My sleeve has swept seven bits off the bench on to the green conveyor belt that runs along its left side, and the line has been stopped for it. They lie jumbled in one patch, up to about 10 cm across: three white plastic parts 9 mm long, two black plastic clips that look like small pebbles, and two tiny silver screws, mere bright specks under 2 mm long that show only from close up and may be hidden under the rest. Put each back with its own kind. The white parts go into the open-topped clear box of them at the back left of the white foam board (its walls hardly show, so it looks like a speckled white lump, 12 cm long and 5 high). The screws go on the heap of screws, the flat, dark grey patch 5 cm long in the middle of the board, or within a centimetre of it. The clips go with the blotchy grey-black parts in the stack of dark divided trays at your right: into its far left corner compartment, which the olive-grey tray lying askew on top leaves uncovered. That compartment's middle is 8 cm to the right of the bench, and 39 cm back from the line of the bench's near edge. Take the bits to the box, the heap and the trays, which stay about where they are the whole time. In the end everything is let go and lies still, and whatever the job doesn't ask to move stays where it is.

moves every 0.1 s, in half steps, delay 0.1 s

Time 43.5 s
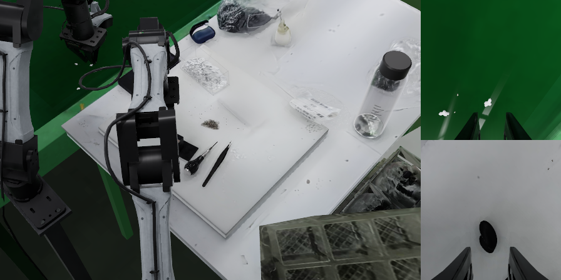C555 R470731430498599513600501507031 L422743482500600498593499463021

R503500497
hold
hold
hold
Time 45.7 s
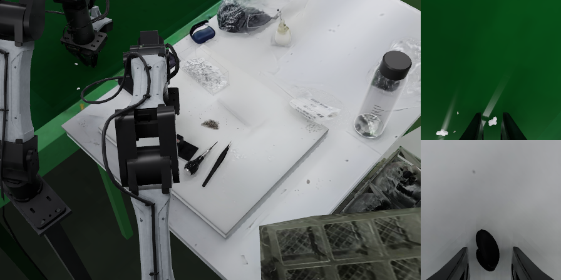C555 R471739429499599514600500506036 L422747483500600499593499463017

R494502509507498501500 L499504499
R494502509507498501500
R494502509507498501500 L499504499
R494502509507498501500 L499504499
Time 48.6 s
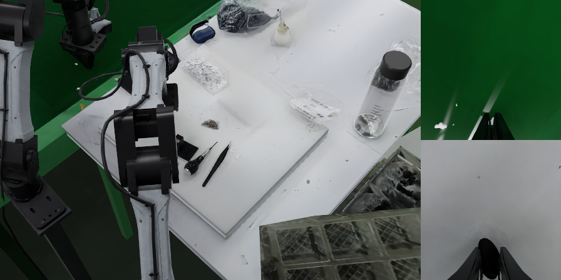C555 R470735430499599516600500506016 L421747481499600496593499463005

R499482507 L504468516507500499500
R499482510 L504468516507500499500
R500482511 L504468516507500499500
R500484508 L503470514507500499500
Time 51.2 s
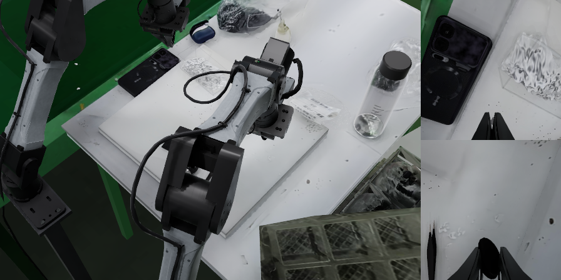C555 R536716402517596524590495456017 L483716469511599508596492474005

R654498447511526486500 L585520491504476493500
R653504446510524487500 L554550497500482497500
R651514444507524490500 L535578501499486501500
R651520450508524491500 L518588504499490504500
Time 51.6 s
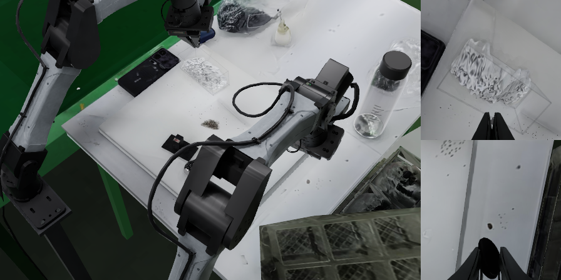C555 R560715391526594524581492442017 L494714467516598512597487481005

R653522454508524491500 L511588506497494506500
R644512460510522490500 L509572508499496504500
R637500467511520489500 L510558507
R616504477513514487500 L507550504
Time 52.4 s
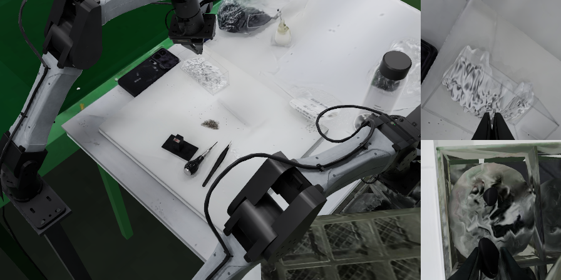C555 R596720378538589524567492426017 L494723468514598512598488484005

R528532508507496493500 L500530497
R521526507506498494500 L500512497
R514526503
R511524500501500499514 L501494501
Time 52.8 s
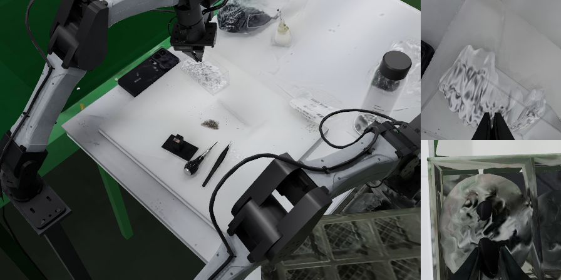C555 R598721379540588527567492427019 L494726468513599511598489484005

R510522499501500499513 L500494500
R510520499501500499508 L500496500
R510520499 L500496500
R507520499 L500494500
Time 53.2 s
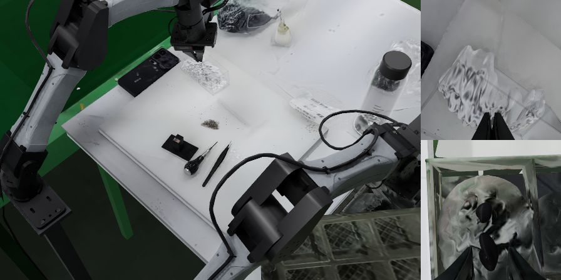C555 R598722379540587527567492427029 L494726468513599511598489484005

R504516499 L500496500
R501508499 L500496500
L500496500
L500496500
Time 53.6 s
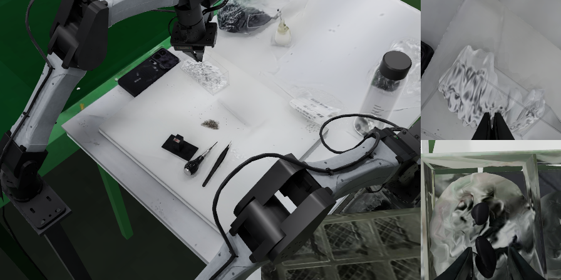C555 R599724379540587527567492427029 L494726468513599511598489484005

L500496500
L500496500
L500496500
L500496500
L500496500
L500496500
L500496500
L500496500
L501496501
L501496501
L501496501
L501496501
L501496501
L501496501
L501496501
L501496501
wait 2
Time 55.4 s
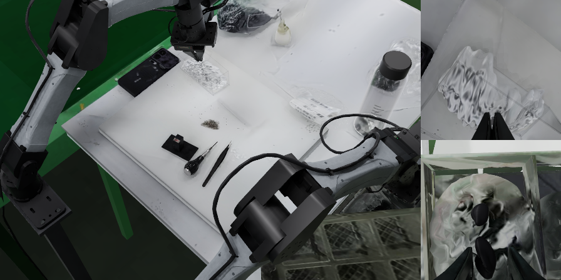C555 R599724379540587527567492427029 L495726468513599511598489484005

hold
hold
L500500500500500500514
L500498500500500500511
L500498500500500500506
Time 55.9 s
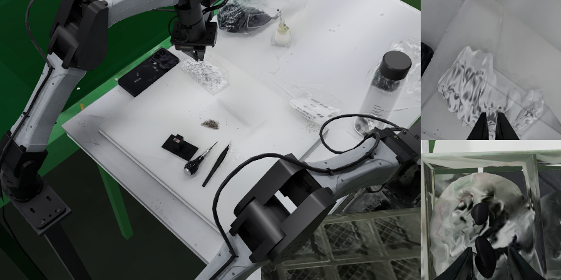C555 R599724379540588527567492427029 L495726468513599511598489484016

hold
hold
hold
R500460503503500497500 L497470503503500497500
R500422503504500493500 L496438504504498496500
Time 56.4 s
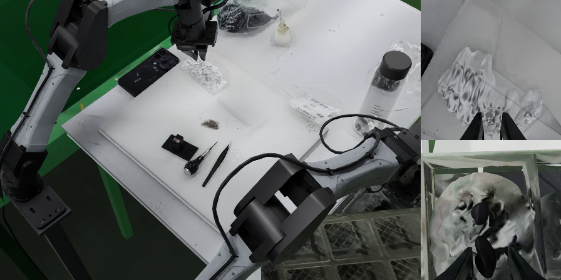C555 R599725379540588527567492427029 L495725468513598511598489484016

R489364500507498490500 L479394504508498491500
R476316496510498484500 L460362503511496489500
R452336486508498489515 L419378499507492493500
R433378479504500496515 L393406500503488497500
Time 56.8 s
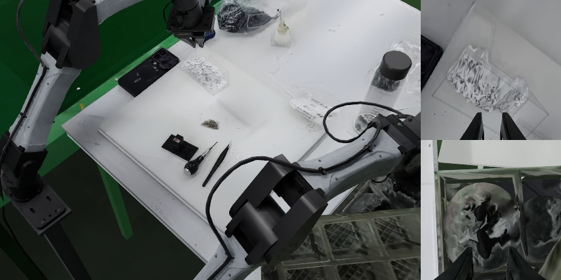C555 R597702377545584530567491426039 L489705469519597518598484486016

R432454478496500507515 L360472494492486509500
R436518479489500517507 L343526485482486516500
R455540489489500517500 L337552479479486518500
R469528494493502510500 L340548479479488516500
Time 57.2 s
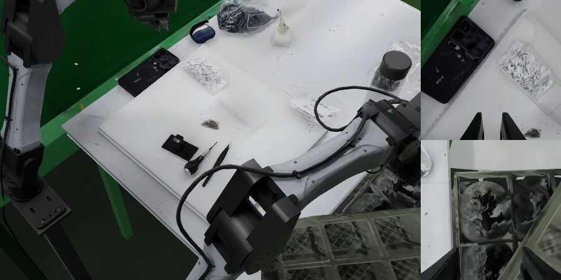C555 R590700374541587528568492427050 L466704468511599513599489498016

R484506501 L347534484484488513500
R490498504 L351528485486490511500
R492494506 L357546479484492510500
R493492507 L364566478482496510500
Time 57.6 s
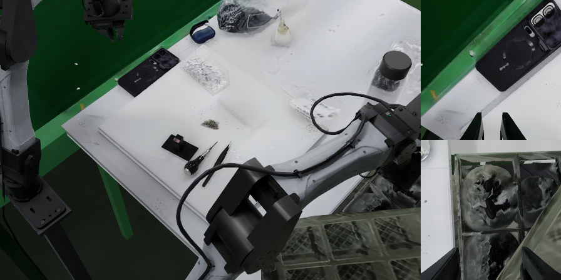C555 R588702374539588527568492427050 L441708466503600506599496509016

R494492506 L383604476483502509500
R497488503 L401628481486508506500
R501488499 L425634488493512501500
R504490499 L443624500501512499500
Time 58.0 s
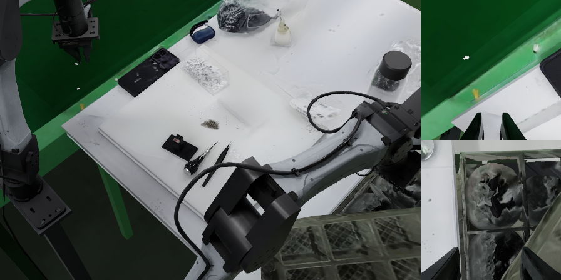C555 R587701374539588527567493427050 L421727460499600495599501512016

R506496500 L460604511507512499500
L469592511507512499500
L477572511506510500500
L482556507504508499500
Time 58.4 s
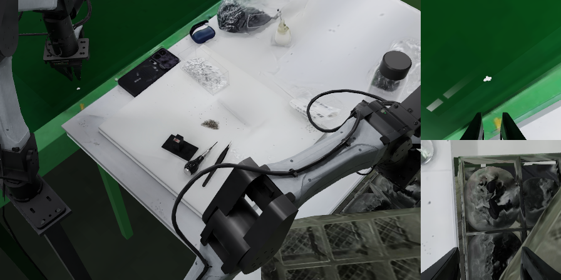C555 R588701374540587527567492426050 L416738461501600499600500509016

L489540503500506500500
L493532496
L496530490496504501500
L494528486493504501500
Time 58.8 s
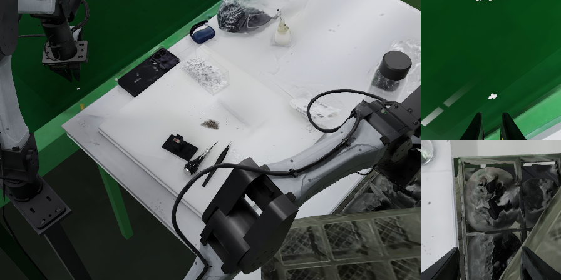C555 R588701374540587527567492426050 L416739463501600503600499507016

L494528483493502501500
L494526483492502503500
L496524484493502501500
L496516490
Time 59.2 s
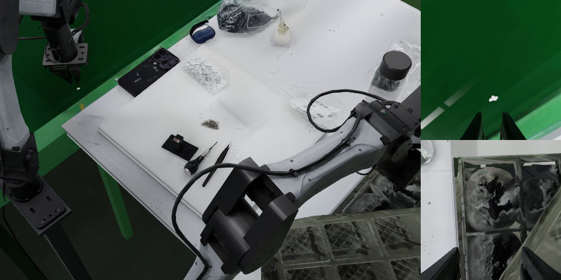C555 R588701374540587527567492426050 L415741462501600500600499506016

L497506497
hold
hold
hold
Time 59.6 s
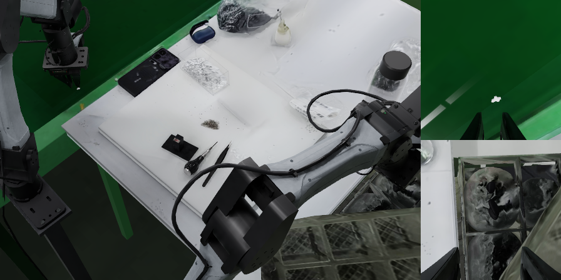C555 R588701374540587527567492426050 L415742461501600499600499506016

hold
L500500503500510500505
L501500504500520500505
L503500506500528500500
L504498507500532500500
L506496511500534500500
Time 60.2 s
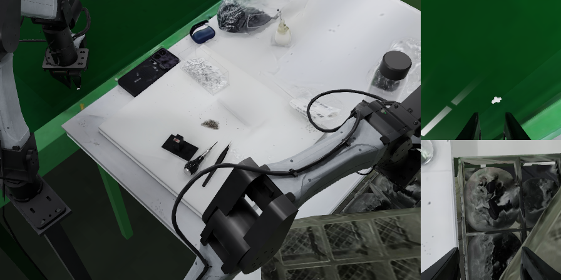C555 R588701374540587527567492426050 L415743461500600498600500495020

L507496513503536500500
L507500513503526500500
L506506508503516500500
L506512508501508499500
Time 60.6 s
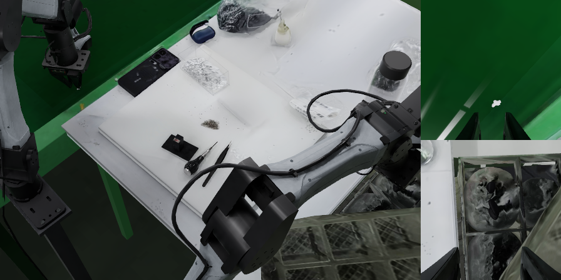C555 R588701374540587527567492426050 L415744461500600498598500483020

L507510507
L506510506
L507510504
L506508503
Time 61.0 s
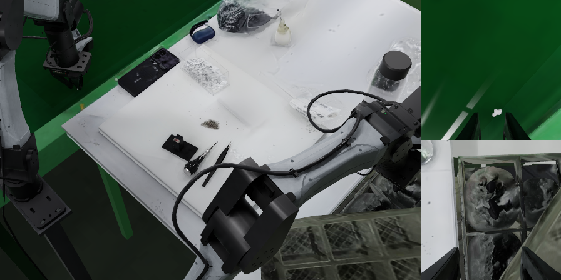C555 R588701375540587527567492426050 L415746462500600499598500481020

L506508500
L506506497
L506506497
L506506497
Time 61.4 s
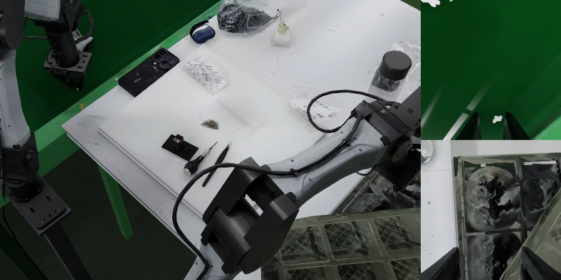C555 R588701375540587527567492426050 L415746463500600499598500481020

L506506497
L504506496
L504504496
L506504494
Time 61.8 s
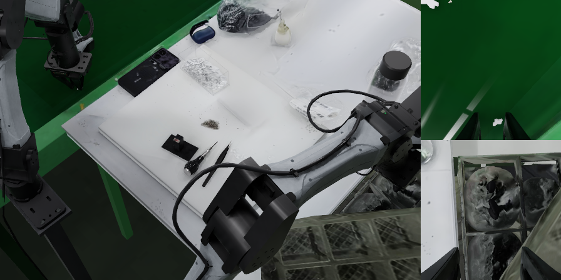C555 R588701375540587527567492426050 L415747463500600499598500481020

L504502496
L504502496
L506502497
L506502497
L503500497
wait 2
L501500499500500500495
L501500499500500500495
L501500499500500500494
L501500499500500500494
